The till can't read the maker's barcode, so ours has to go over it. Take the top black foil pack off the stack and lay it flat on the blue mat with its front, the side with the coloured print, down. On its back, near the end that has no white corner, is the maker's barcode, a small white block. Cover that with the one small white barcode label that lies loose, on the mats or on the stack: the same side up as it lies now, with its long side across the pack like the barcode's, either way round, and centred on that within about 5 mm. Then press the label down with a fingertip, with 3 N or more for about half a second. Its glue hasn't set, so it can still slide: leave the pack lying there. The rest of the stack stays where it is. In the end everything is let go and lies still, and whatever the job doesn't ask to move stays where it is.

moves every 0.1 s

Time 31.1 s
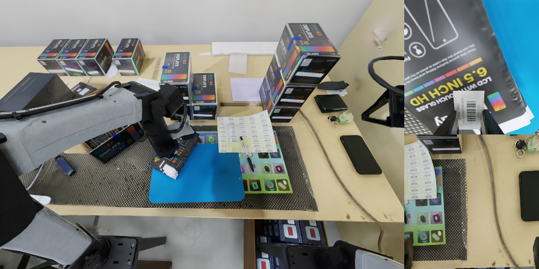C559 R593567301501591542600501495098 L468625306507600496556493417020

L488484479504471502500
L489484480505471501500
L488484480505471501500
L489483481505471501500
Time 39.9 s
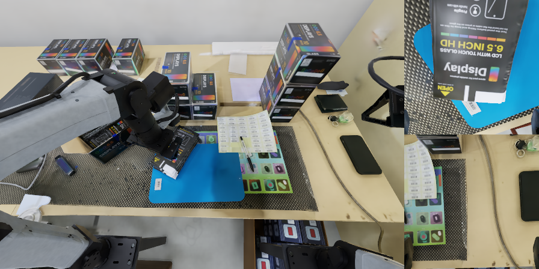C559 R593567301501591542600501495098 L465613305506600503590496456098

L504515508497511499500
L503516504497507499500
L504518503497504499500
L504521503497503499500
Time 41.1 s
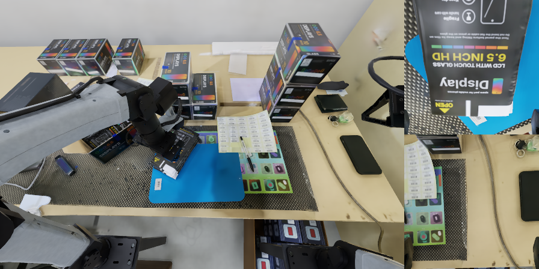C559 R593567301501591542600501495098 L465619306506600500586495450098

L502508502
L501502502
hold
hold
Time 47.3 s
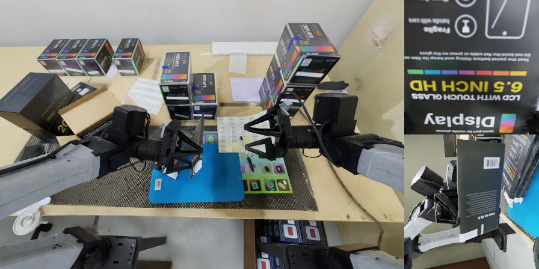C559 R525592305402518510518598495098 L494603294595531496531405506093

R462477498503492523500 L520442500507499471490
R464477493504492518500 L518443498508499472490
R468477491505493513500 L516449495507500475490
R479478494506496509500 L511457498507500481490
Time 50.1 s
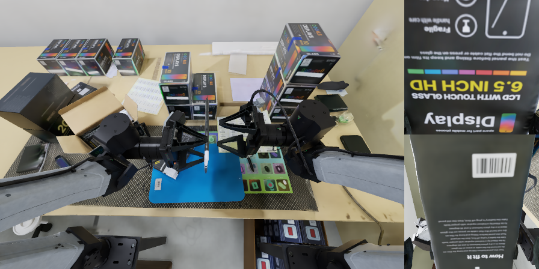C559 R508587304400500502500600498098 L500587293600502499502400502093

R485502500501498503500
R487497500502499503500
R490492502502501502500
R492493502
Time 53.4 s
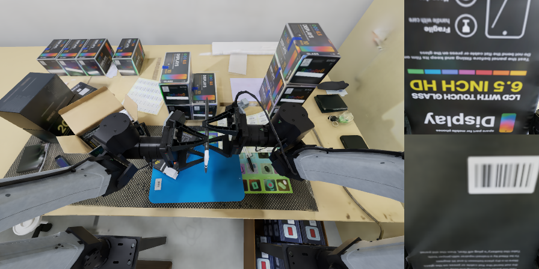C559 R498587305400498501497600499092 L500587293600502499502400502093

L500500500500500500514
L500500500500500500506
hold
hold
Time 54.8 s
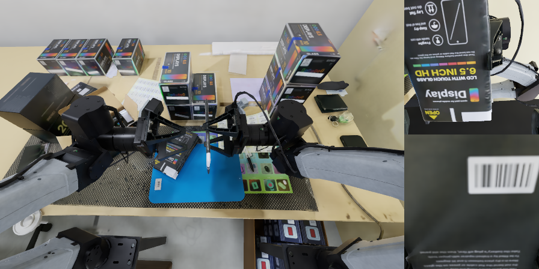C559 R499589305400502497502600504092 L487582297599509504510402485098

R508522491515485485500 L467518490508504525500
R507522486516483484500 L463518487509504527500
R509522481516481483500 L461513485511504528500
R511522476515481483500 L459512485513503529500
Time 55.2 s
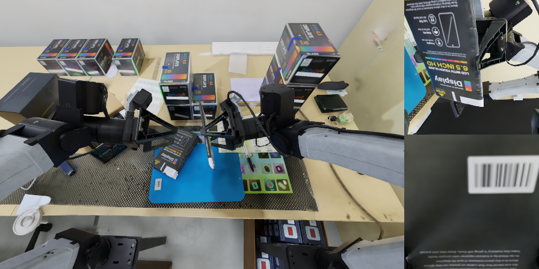C559 R499593306403519486516596523092 L479580299596528507529409470098

R512525473514480483500 L460514484511503530500
R513530471512480482500 L462517483508503529500
R513536471510481480500 L465517484507503527500
R513538470509482479500 L466513487507502526500
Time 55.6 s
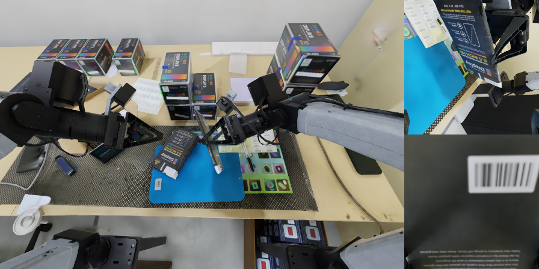C559 R501597304410538477525587543092 L469580298585551514551427455098

R512533470510481480500 L466508489508502525500
R510529470511480480500 L466504490510501524500
R509527472511481481500 L466502491511501523500
R510527473511481480500 L466501491511501523500
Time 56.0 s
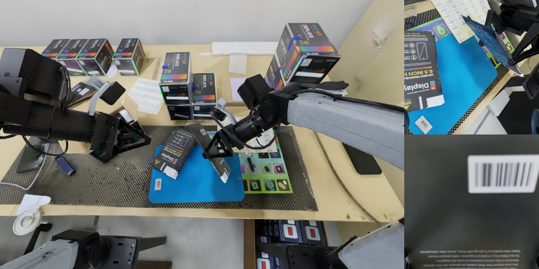C559 R502603299423557471531573561092 L460579298571566523566449445098

R510527475510481480500 L466500493511501523500
R511526477511482480500 L466500494511500523500
R511526479511482480500 L466500494511500523500
R512526479511482480500 L466499494512500523500
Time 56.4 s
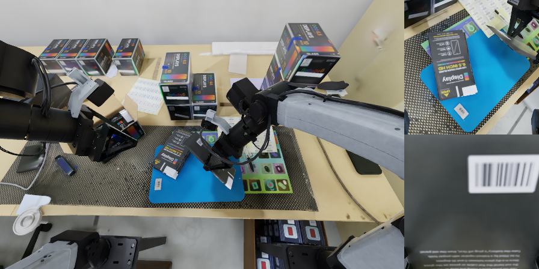C559 R502609295438573471531556577092 L452577298556575534574474437098

R511525482511482480500 L465499495512499523500
R512526483511483479500 L465498496512499523500
R513527484511483479500 L474501496507499517500
R514527485511483478500 L482503496502499511500
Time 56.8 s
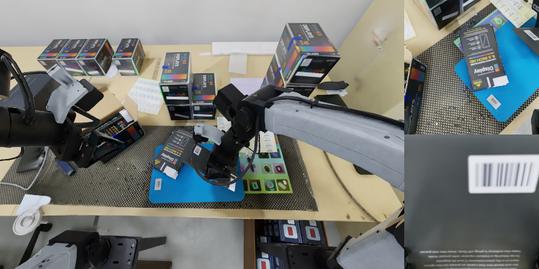C559 R502615293456586476526538589092 L444575298541579546576498435098

R514526486511483478500 L489505496498499506500
R514526488511483478500 L492505496497498503500
R514525489512483478500 L494504495497498502500
R515525490512483478500 L495504495496498501500
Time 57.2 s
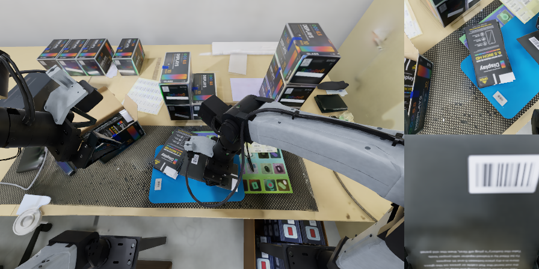C559 R502621291474595485517520597092 L442576298538580546576501435098

R515524492512483478500 L496504495497499501500
R516525494513483477500 L498503496
R515528495511485479500 L499502498
R515531496510487481500
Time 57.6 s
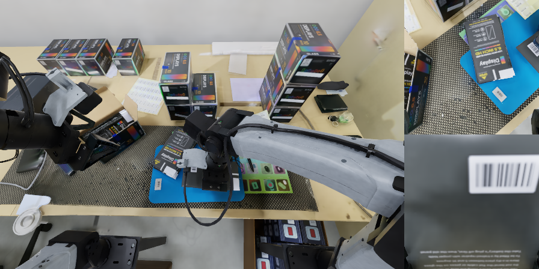C559 R503626290491600496504505600092 L441576297537581545577500436098

R514533497506491486500
R515535496503495489500
R515532495500497491500
R513529494499497493500
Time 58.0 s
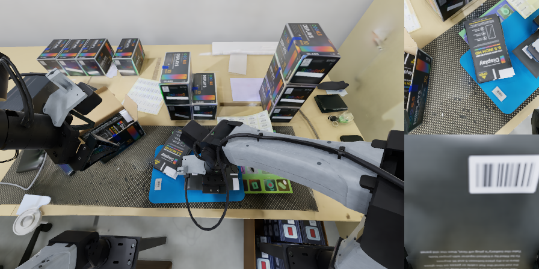C559 R503633291496600501501499600092 L441576297537581545577500436098

R511521493499497494500
R512516492498497494500
R512513491498497494500
R513512490497497493500
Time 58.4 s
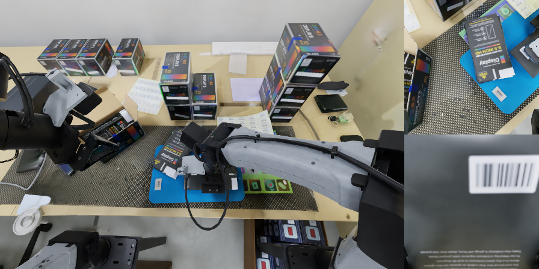C559 R503635291495600502501498600092 L441576297537581545577500436098

R514512489497497493514
R515512489497497492506
R513511490497498493500
R510508492497498495500
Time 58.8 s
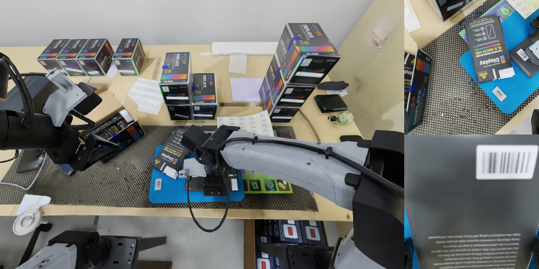C559 R504637290498600502499498600097 L441576297537581545577500436098

R508504493497499496500
R507503494497500497500
R507496494497500497500
R506489494497500497500
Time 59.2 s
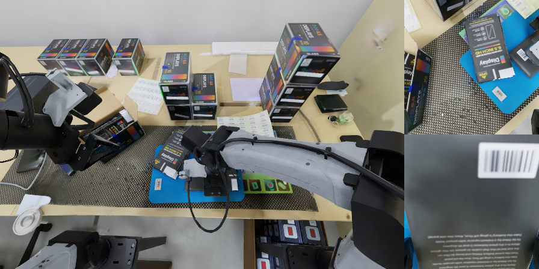C559 R505637290499600502498498600097 L441576297537581545577500436098

R506483494497501497500
R505478495498501498500
R502476498
R498474501
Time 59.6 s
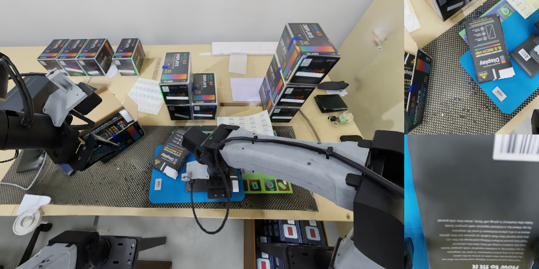C559 R508636288506600497497503600097 L441576297537581545577500436098

R493472504502501504500
R491471507503501505500
R490471507504501505500
R490471507504501506500
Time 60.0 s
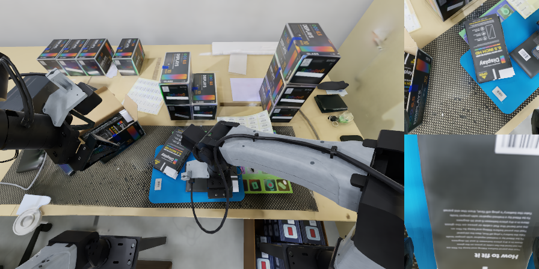C559 R509634287507600496497504600097 L441576297537581545577500436098

R491472507504501506500
R491474506504501506500
R490476507505501506500
R490477507505501507500
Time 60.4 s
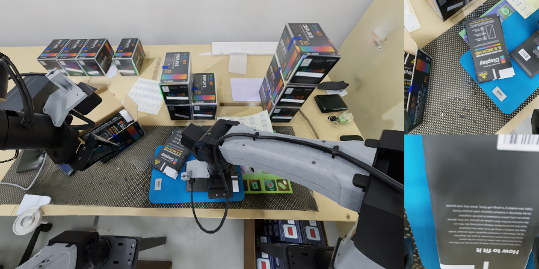C559 R509633287508600495497505600097 L441576297537581545577500436098

R489477508505501507500
R489477508505501507500
R490479507505501506500
R494486504503501505500
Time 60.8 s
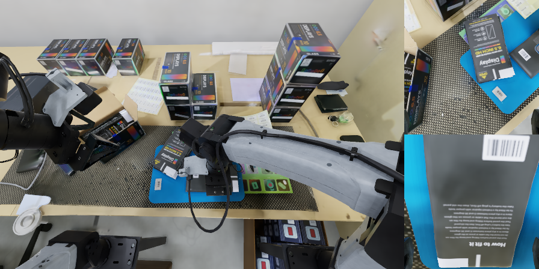C559 R507628289503600499497501600097 L441576297537581545577500436098

R498494501
hold
R500503500
R500503500
R500502500
R500502500
R500502500
R500502500
R500502500
R500502500
R500502500
R500487500501506503500
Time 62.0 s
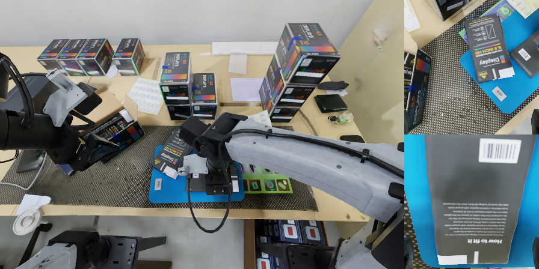C559 R506626289502600500498500600097 L441576297537582545577500436098

R501472500503511505500
R501468500503512506500
R509459500505514508500
R515456500505516509500
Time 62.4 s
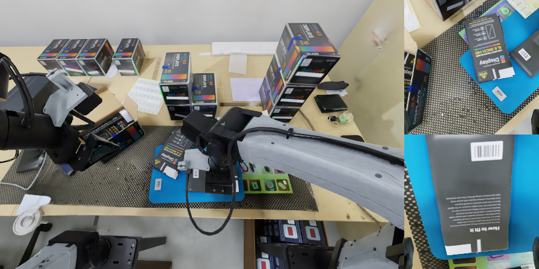C559 R507618289495600504509496600097 L441576297537582545577500436098

R518462500504515508500
R528469499503516507500 L506511497496495501495
R534476498502517506500 L511522494492490502495
R532481498501515505500 L511525493491488503492
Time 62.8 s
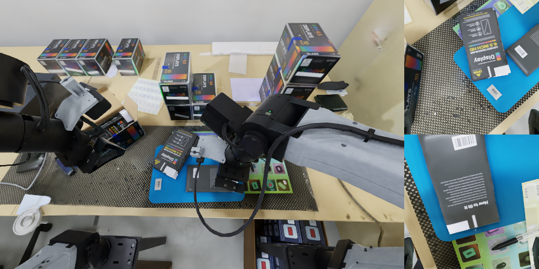C559 R514607290488599511526493596097 L445581295537584540577497436092

R533479499503516507500 L508525494491484505492
R534479499504516508500 L505525496492480506492
R532483499503514507500 L504522497493481506492
R531480501504515508500 L504524497492479506492
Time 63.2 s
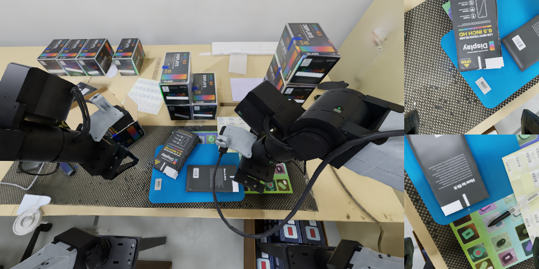C559 R525599290482597517541491591097 L449590292529589534583493445080

R532481501504515508500 L503527498492478507492
R530485500503514507500 L503527498492480507492
R532482500504514507500 L503530499491479507492
R533481500504515508500 L504531500491478507492
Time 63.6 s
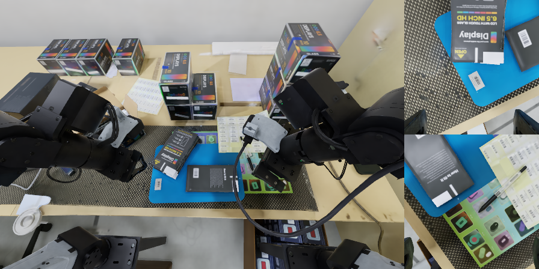C559 R536593290478594525556491582097 L452599290521594527591492458068

R530484500503513507500 L504528499492480507492
R531483499503514508500 L503530499491480507492
R531483499503514508500 L503531499491480508492
R528486499503513507500 L502529499492482508492
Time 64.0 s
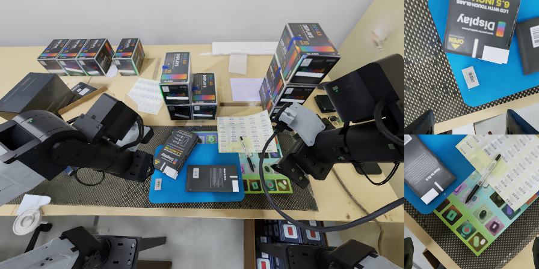C559 R547586291476591533570493571097 L456608288514597518596492473056

R529483499504513508500 L502532498492482508492
R531482499504513508500 L501533498492481508492
R528484500503512508500 L500530498492483508492
R525482500504510507500 L499529498492484508494
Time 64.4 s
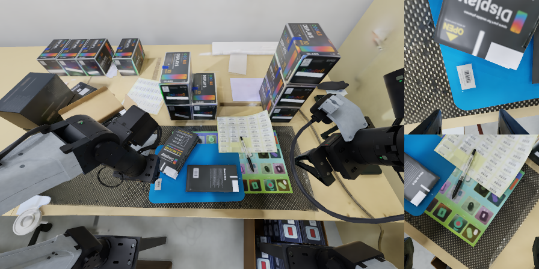C559 R558582291476589539582497557097 L458618287507599509599494488044

R520481501505507507500 L499526499493485508500
R519479502507506506500 L499525497493486508500
R516479503508504505500 L499522496494488507500
R509482502507501504500 L497516496496491506500
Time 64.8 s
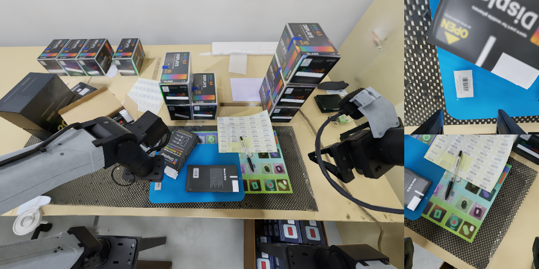C559 R565578291475586544588502547097 L459625287504600504600497499043

R503486503506499502500 L496514496497494505500
R499489503505497501500 L496514496498496505500
R498490503505497500500 L495515495498497505500
R499490504505497499500 L495511496498498505500
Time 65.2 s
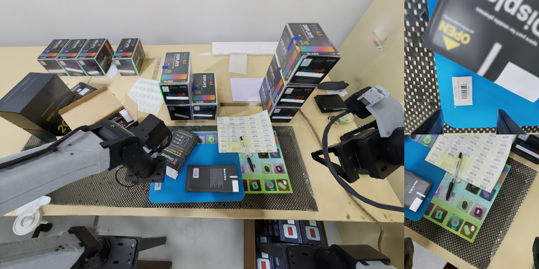C559 R566577290474586544589503546097 L459628287503600504600497502043

R500490504505497499500 L496510496498498505500
R500491504505497499500 L496511496498498505500
R500493504504497499500 L495513495498498505500
R500496503503498500500 L494512495498499505500
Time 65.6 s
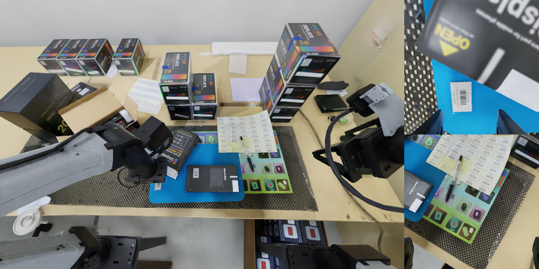C559 R565576291473585545587502549097 L459630287504600504600496502043

R500496503 L495509495498499505500
R500497503 L495506496498499505500
R500498503 L494505495498499506500
R500498502 L494505495498499506500
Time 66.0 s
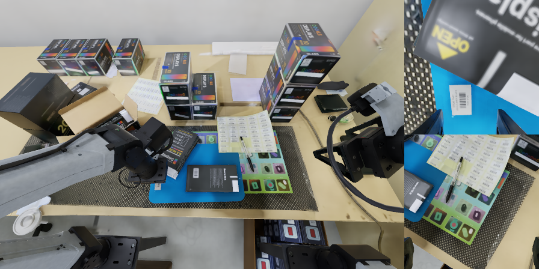C559 R565575291473585546587501549097 L459631288504600504600496502043

R500499502 L494505494497499506500
R500499502 L494505494497499505500
R500499502 L494503495498499505500
L494501496499499504500
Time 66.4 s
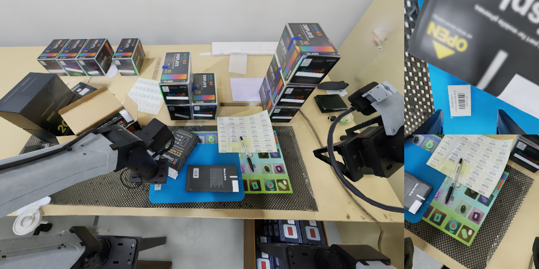C559 R565575291473584547587501549097 L459632287503600503600497503043

L494500496499499504500
L494500496499499503500
L495500497498499503500
L496500497
